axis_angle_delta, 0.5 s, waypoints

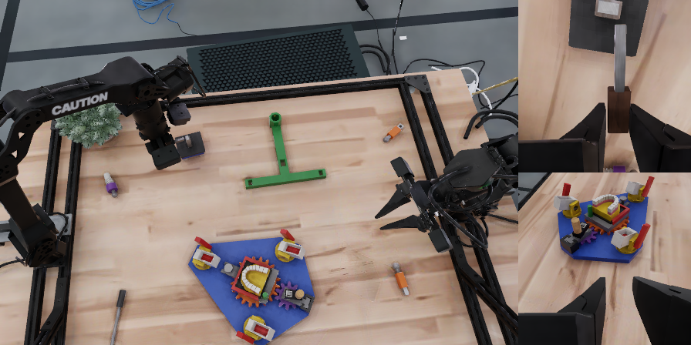R -48 -237 167, -18 82 -55, 98 21 0, 19. L 205 202 88, 1 5 -100, -94 -33 -2, 14. Camera -247 8 884, 41 -3 -91, -10 -99 -2

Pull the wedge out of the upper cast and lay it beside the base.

right position: 0.0 0.0 0.0; rotation: -0.78 0.10 0.62 0.5; gripper: 1.8
left position: -6.9 -2.8 -1.0; rotation: -0.03 -0.03 1.00 42.7; gripper: 0.0
